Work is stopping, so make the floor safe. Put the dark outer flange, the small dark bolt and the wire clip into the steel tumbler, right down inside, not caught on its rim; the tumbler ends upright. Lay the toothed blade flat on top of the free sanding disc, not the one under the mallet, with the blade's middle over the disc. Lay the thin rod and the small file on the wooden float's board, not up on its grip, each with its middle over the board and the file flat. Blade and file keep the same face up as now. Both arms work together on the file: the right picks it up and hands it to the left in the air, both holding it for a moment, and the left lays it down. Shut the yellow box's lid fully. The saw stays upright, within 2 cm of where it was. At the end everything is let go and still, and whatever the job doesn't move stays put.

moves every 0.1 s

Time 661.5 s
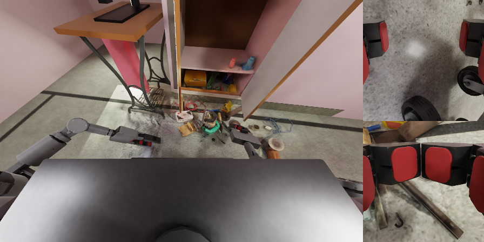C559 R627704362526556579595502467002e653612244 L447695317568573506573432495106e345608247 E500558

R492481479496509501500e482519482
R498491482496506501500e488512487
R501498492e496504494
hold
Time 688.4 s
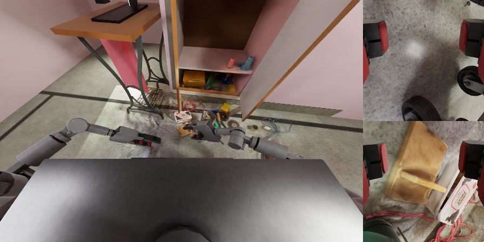C557 R517712358444575536439434543106e630619274 L444696325568573507573432495106e343609255 E500558

R500503499
hold
hold
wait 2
R501502502
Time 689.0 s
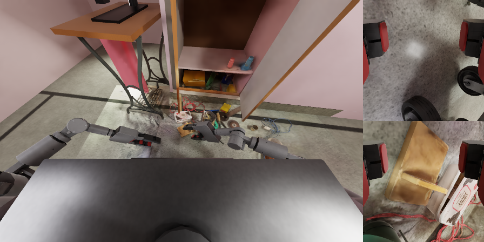C557 R516713357444575536439433543106e630619273 L444696325568573507573432495106e343609255 E500558

R502504504
R503504504
R503504504
R502503504
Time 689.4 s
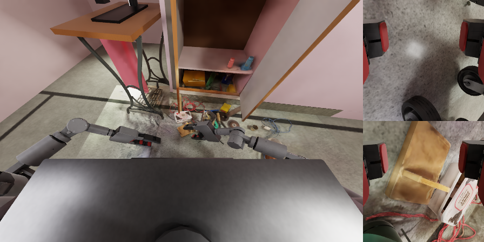C557 R517715359444575536439433543106e630618274 L444696325568573507573432495106e343609255 E500558

R502503503
R502502503499499500500
R502502503
R502502504
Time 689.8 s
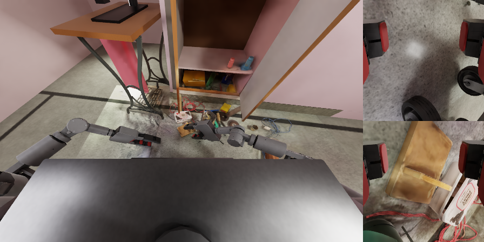C557 R518716360443575534439434543106e630617276 L444696325568573507573432495106e343609255 E500558

R502503502
R502503502
R502502503
R501503502
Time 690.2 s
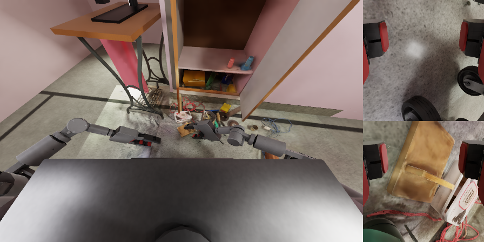C557 R519717361443575534439434543106e630617277 L444696325568573507573432495106e343609255 E500558

R500504500
R500504500
R500503500
R500502500
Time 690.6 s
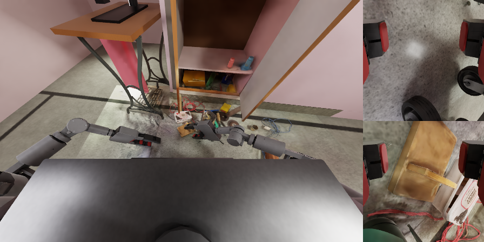C557 R519718362444575535438434543106e630617277 L444696325568573507573432495106e343609255 E500558

hold
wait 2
R500501500
R500502500
hold
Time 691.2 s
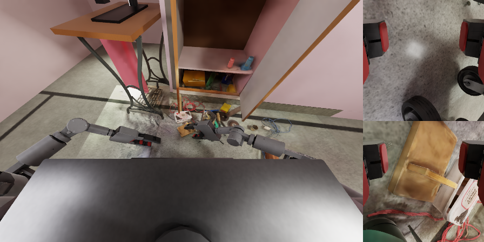C557 R519719362444575535438434543106e629617277 L444696325568573507573432495106e343609255 E500558

R500502500
R500502500
R500502499
R500502500
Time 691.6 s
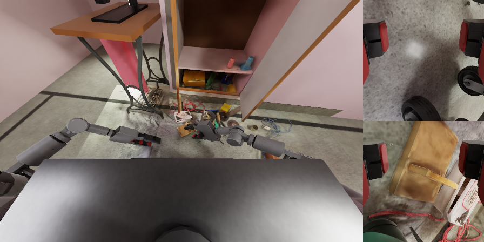C557 R519719362444575535438434543106e629617277 L444696325568573507573432495106e343609255 E500558

R500502500
R500502500
R500502500
R500502500
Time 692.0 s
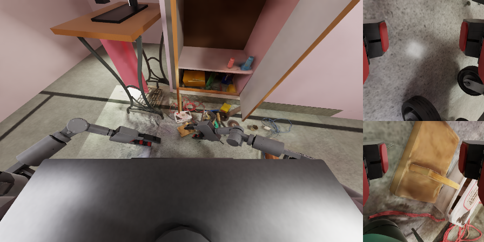C557 R519720362444575535438434543106e629617277 L444696325568573507573432495106e343609255 E500558

hold
R500502500
R500503499
R500502499
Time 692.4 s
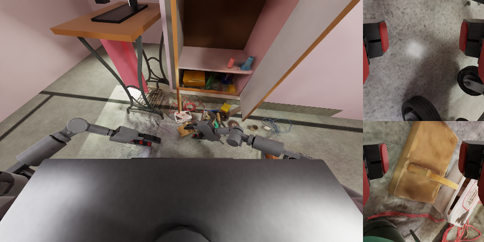C557 R519720362443574535439433543106e629617277 L444696325568573507573432495106e343609255 E500558

R500502500
R500502500
R500502500
R500500500
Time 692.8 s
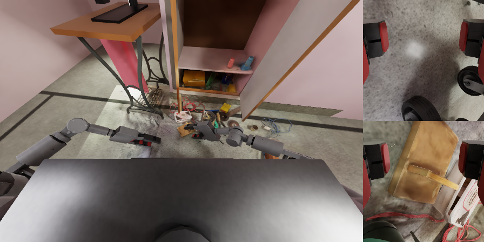C557 R519720362443574535439433543106e629617277 L444696325568573507573432495106e343609255 E500558

hold
hold
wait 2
R496501497500499500500
R491501493501497500500
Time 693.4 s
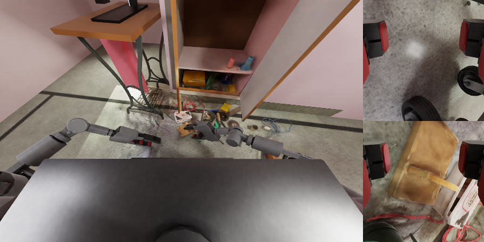C557 R518720361443574535438433542106e628617277 L444696325568573507573432495106e343609255 E500558

R490501492501496500500
R489501492500496500500
R489500492500496500500
R490500492500496500500
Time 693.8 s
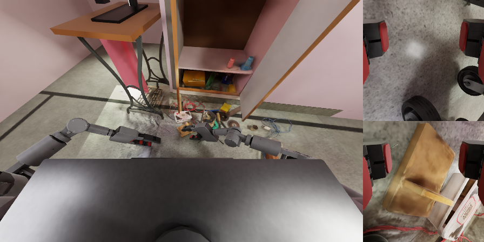C557 R514721358441574532436433538106e627617278 L444696325568573507573432495106e343609255 E500558

R490500492500496500500
R489499492500496500500
R489500492499496500500
R489500493500496500500
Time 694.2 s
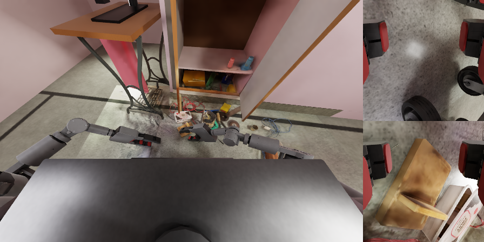C557 R509721354439574527434433534106e626616281 L444696325568573507573432495106e343609255 E500558

R492500490500495501500
R496500489500494500500
R498500494500496500500
R498501493500496500500
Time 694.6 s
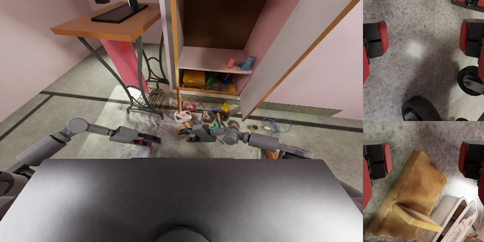C557 R506721351437574523432433528106e625614283 L444696325568573507573432495106e343609255 E500558

R498500492500496500500
R498500493500496500500
R498500493500496500500
R498500493499497500500
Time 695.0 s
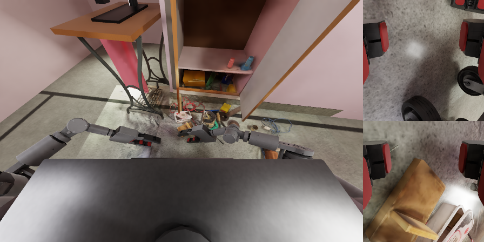C557 R505721347435574519430433524106e626613285 L444696325568573507573432495106e343609255 E500558

R499500494499497500500
R499500495500497500500
R499500495
R498500495500498500500
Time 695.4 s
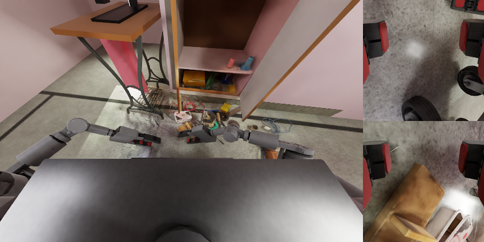C557 R505721346435574517429433522106e626612286 L444696325568573507573432495106e343609255 E500558

R499501496500497500500
R499500496
R499500496500498500500
R499501496
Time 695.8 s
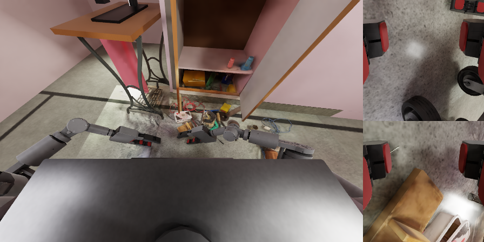C557 R504721344434574515429433519106e625612286 L444696325568573507573432495106e343609255 E500558

R499500496500498500500
R499500496500498500500
R499500495499498500500
R499500496499498500500
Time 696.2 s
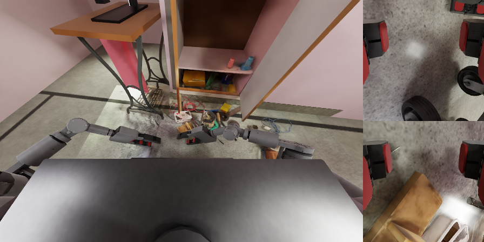C557 R504721342434574513428433517106e625611287 L444696325568573507573432495106e343609255 E500558

R499500496500498500500
R499500496500498500500
R499500498
R500500499
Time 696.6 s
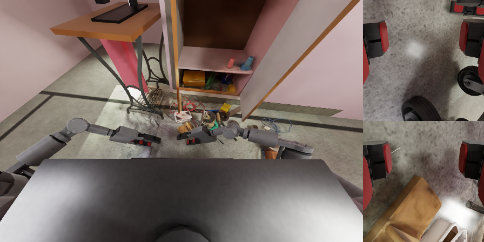C557 R504721341434574511427433516106e625611287 L444696325568573507573432495106e343609255 E500558

hold
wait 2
R500498500
R500495500
R503488500
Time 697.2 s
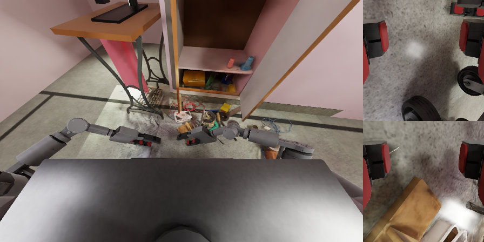C557 R504720339434574510427433516106e626611287 L444696325568573507573432495106e343609255 E500558

R506483500
R519480501
R531477501
R524485501
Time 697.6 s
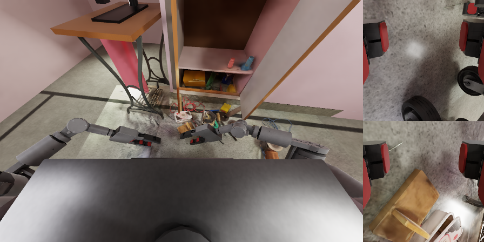C557 R513711340434575511427433516106e634607286 L444696325568573507573432495106e343609255 E500558

R513495501
R506498500
R505497500
R506497501
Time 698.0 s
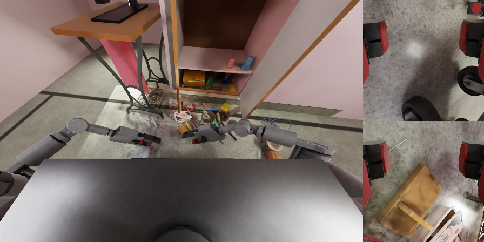C557 R515710340434575511427433516106e637606285 L444696325568573507573432495106e343609255 E500558

R505498501
R504499501
R503498500
R504498500
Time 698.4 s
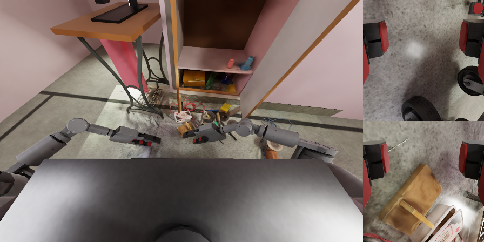C557 R517709340434575510427433516106e638606285 L444696325568573507573432495106e343609255 E500558

R504498500
R504498500
R504498501
R504499501
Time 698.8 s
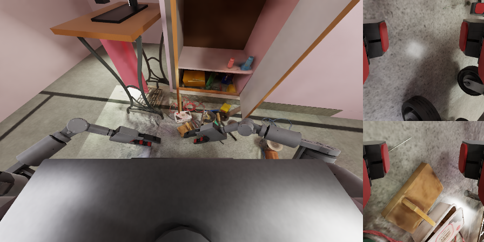C557 R519709340434575510427433516106e640605284 L444696325568573507573432495106e343609255 E500558

R504499500
R504498500
R503498501
hold
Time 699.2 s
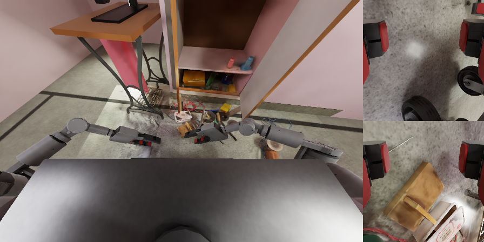C557 R520708340434575510427433516106e641605284 L444696325568573507573432495106e343609255 E500558

hold
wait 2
R497505502500503499460
R494510503499506497460
R493512503498507496460
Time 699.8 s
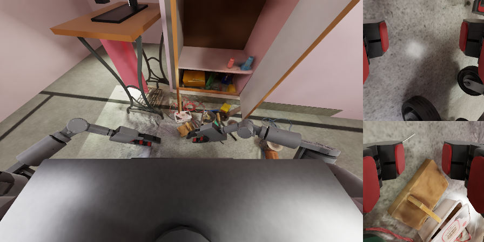C557 R520711341437577513426436522043e639606284 L444696325568573507573432495106e343609255 E500558

R494508502499505497460
R496509503498507497483
R494512503497510495487
R494510502498509495500
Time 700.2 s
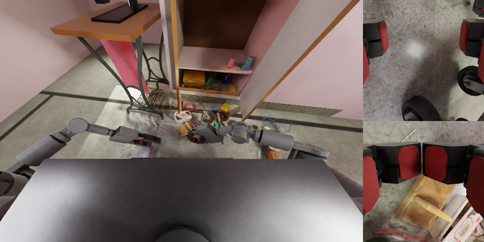C557 R517715342443580518426441533002e634610284 L444696325568573507573432495106e343609255 E500558

R495510503498509495500
R494512503497511495500
R495510503498510496500
R494509502498509495500
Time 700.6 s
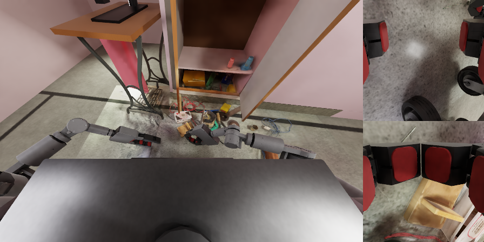C557 R515719343452585523428447545002e626614283 L444696325568573507573432495106e343609255 E500558

R494511503497511494500
R494509503498510496500
R494509503498509496500
R494510503497510495500
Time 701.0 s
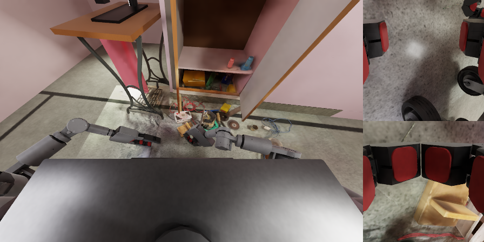C557 R513724345463589526432455558002e615617283 L444696325568573507573432495106e343609255 E500558

R495510503498510495500
R494508501498508496500
R495507503498508496500
R496507502498507497500
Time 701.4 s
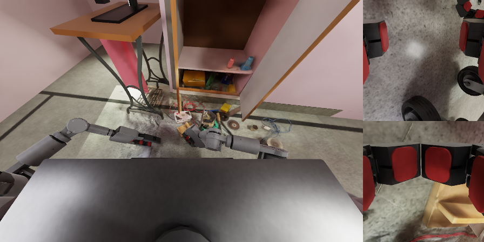C557 R511727346471592527438461568002e604618284 L444696325568573507573432495106e343609255 E500558

R495506502499507497500
R497505501499505498500
R497504500
R499505500500501499500
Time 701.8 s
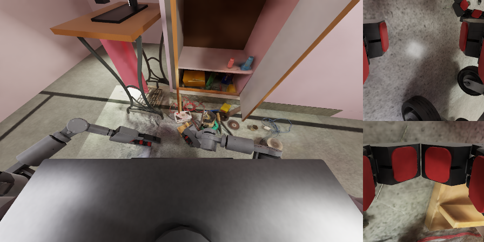C557 R510729346475593528441463572002e598618284 L444696325568573507573432495106e343609255 E500558

R500505501
R499505501499502499500
R499505500
R497504500
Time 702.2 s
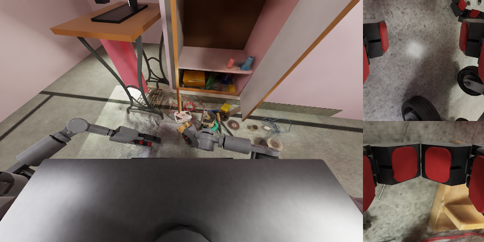C557 R510732347478593528442464573002e595618284 L444696325568573507573432495106e343609255 E500558

R499504500500501500500
R499504500
R499504501500502499500
R499504500
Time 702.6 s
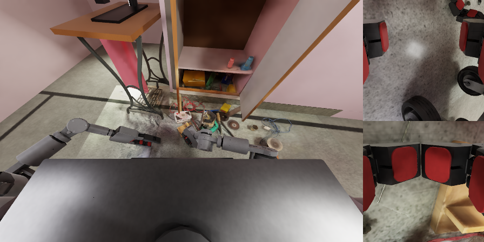C557 R510733347479594528443465574002e593618284 L444696325568573507573432495106e343609255 E500558

R498503500
R499504500499501500500e497496505
R499504500e496496505
R499504501500501499500
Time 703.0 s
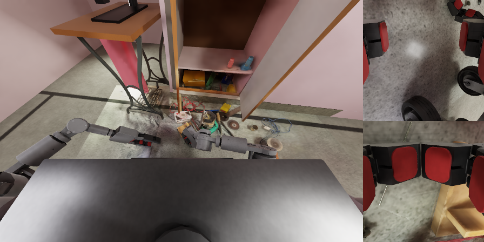C557 R509734347479594528444465575002e592617285 L444696325568573507573432495106e343609255 E500558

R500503501
hold
hold
hold
hold
R500501499
R500502499
R500500500
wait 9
R500501499500497500500
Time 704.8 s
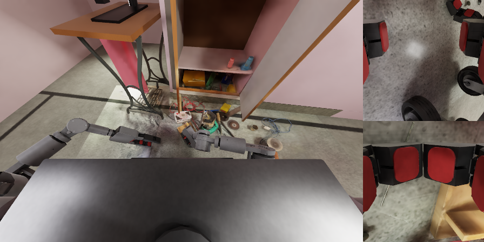C557 R508735347479594528443465575001e591617285 L444696325568573507573432495106e343609255 E500558

R500501497500494500500
R500500496500492500500
R501500495500492500500
R501501495500493500500
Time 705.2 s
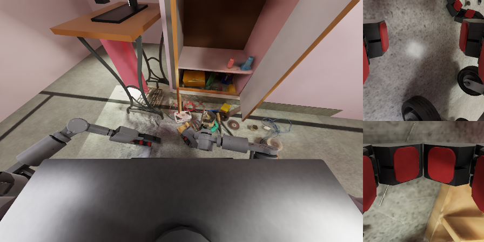C557 R508735345476594526436465568001e594616286 L444696325568573507573432495106e343609255 E500558

R500501495500493500500
R500501496500492500500
R501501496500492500500
R501500495500493500500
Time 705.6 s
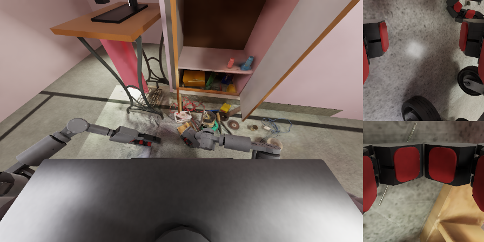C557 R508735344473594523429465561001e597616287 L444696325568573507573432495106e343609255 E500558

R501499495500493500500
R501500495500492500500
R501501495500492500500
R500500496500493500500
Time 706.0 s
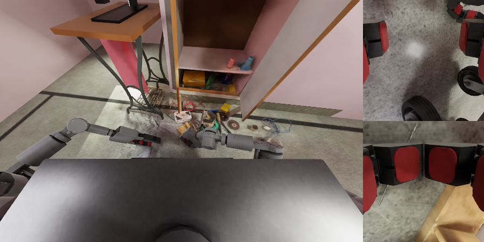C557 R508735341471594520422465552001e599615288 L444696325568573507573432495106e343609255 E500558

R500500496500493500500
R501501495500492500500
R501501495500492500500
R500500496500493500500
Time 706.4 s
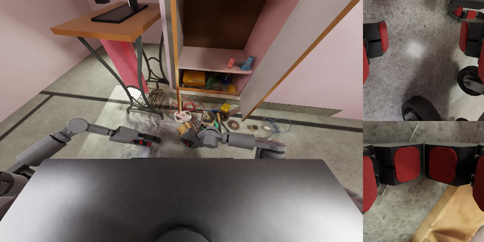C557 R508735340469594517418465544001e601614289 L444696325568573507573432495106e343609255 E500558

R500500496500493500500
R501500495500492499500
R501500495500492499500
R500501496500493500500
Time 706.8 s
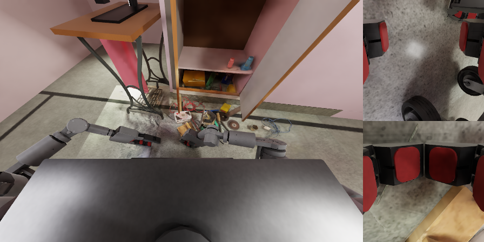C557 R508735337468594513412465534001e602613291 L444696325568573507573432495106e343609255 E500558

R500501496500493500500
R500500498500496500500
R500500497500496500500
R501500496500494500500
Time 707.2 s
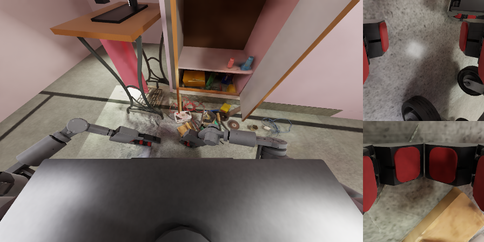C557 R508735336467594511410465527001e602612292 L444696325568573507573432495106e343609255 E500558

R501500497500495500500
R501500497500496500500
R500500497500494500500
R500501498500495500500
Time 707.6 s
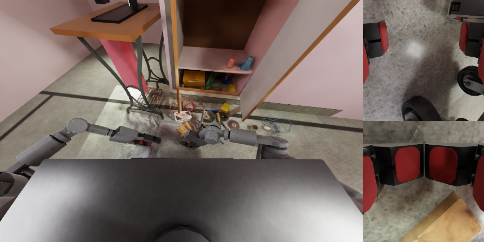C557 R509735335466594509409465521001e603611293 L444696325568573507573432495106e343609255 E500558

R500501497500496500500
R500500496500494500500
R500500497500495500500
R501500497500496500500
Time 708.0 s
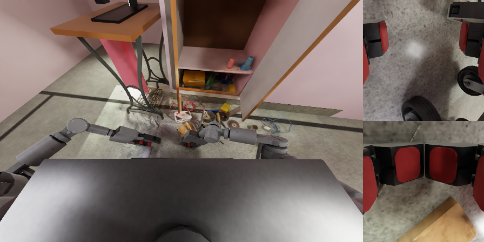C557 R509735334466594506407465514001e603610294 L444696325568573507573432495106e343609255 E500558

R501500496500494500500
R501501497500495500500
hold
hold
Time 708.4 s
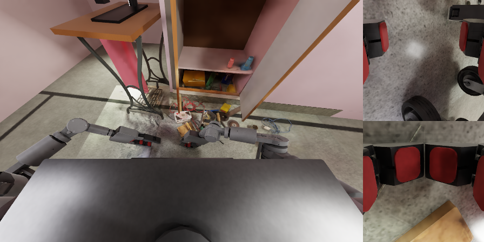C557 R509735333465594504407465509001e603610294 L444696325568573507573432495106e343609255 E500558

R500500500
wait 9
R500500498500497500500
R500500496500494500500
R500500495500492500500
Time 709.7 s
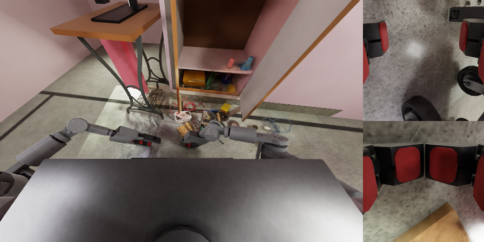C557 R509735332465594502406465504001e602609295 L444696325568573507573432495106e343609255 E500558

R501500495500492500500
R501500496500493500500
R500500496500493500500
R500500495500492500500
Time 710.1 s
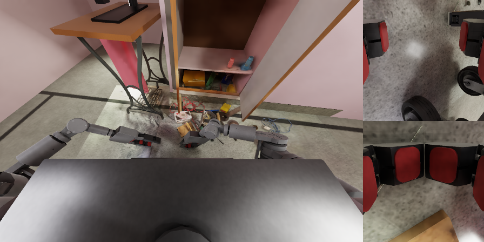C557 R509735330465594498407465493001e601608296 L444696325568573507573432495106e343609255 E500558

R500500495500492500500
R500500495500493500500
R500501495500493500500
R500501495500492500500
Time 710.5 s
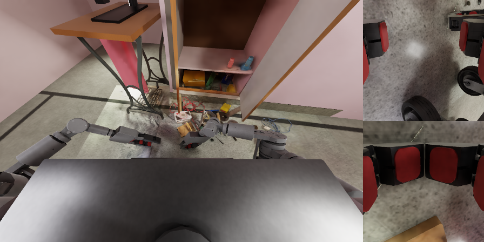C557 R509735328466594495408465483001e600607297 L444696325568573507573432495106e343609255 E500558

R501500496500492500500
R501499495500493500500
R500499495500493500500
R500500495500492500500
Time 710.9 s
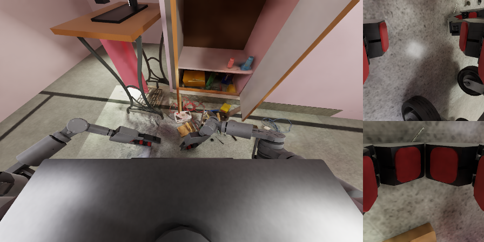C557 R510735326467594491410465473001e597606297 L444696325568573507573432495106e343609255 E500558

R500500496500492500500
R500500495500493500500
R500500495500493500500
R500500495500493500500
